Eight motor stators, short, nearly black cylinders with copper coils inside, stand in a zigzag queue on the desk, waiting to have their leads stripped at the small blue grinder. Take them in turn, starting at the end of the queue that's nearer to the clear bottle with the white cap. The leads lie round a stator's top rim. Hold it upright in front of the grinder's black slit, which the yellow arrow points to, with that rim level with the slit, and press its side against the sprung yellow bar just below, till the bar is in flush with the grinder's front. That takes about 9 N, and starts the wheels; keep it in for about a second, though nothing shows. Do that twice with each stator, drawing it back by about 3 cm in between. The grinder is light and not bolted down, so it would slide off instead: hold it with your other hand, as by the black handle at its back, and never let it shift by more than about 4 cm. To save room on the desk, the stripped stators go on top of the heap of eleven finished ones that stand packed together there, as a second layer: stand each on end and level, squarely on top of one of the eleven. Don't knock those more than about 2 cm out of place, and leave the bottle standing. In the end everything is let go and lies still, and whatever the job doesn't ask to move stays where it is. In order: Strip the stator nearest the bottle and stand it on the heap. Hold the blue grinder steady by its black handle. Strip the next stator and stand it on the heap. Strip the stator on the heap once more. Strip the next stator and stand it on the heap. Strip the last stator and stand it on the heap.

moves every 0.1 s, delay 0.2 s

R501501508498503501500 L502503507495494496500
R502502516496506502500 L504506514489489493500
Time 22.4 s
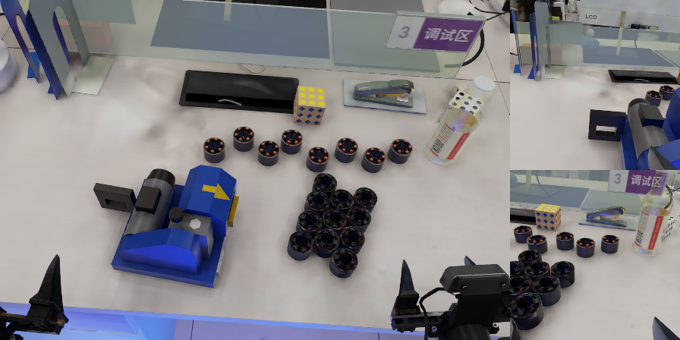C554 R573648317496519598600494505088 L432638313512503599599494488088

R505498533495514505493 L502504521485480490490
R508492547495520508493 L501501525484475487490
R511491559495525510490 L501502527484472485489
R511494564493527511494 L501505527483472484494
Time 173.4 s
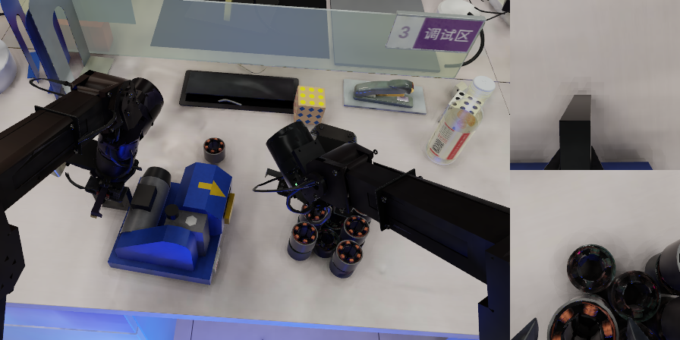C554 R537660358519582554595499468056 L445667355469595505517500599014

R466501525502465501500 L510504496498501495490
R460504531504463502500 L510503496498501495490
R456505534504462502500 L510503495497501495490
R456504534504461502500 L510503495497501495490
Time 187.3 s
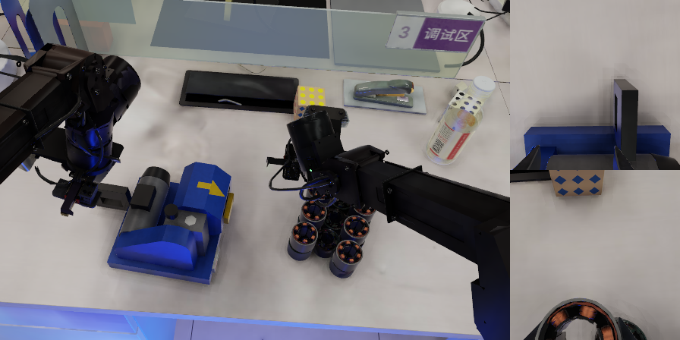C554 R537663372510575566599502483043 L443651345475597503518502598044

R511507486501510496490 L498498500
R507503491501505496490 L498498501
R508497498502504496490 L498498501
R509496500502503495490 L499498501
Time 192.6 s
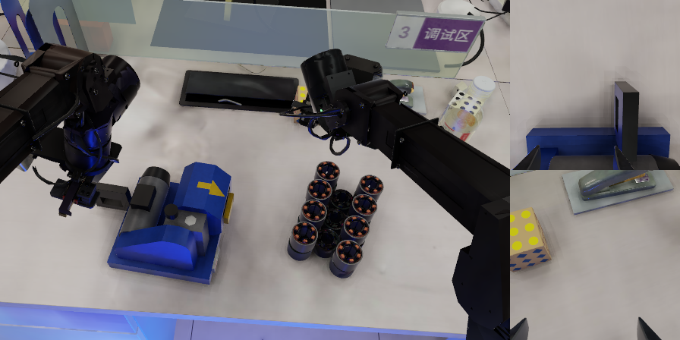C554 R548648385528574562592498461068 L443650345473596503518502598044

hold
hold
hold
hold
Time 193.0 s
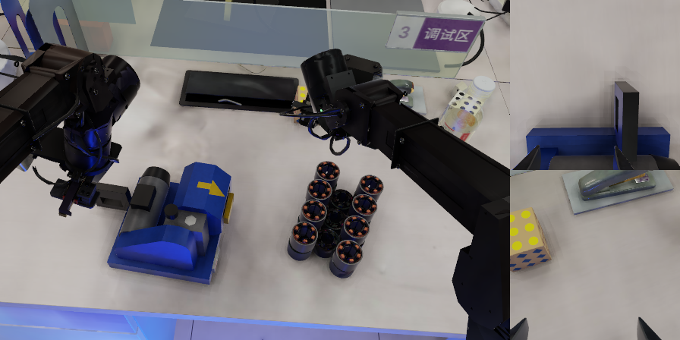C554 R548648385528574562592498461068 L443650345473596503518502598044

done
